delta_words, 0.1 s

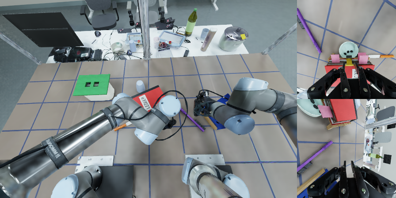R 287 600 273, -4 74 67, -4 -67 74, 21. L 27 640 197, -10 97 22, -90 0 -43, 36. Camera 810, -4 91 42, 100 5 0

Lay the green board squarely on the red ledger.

R right 0 open 1 L left 8 up 1 away 11 cw 1 open 1
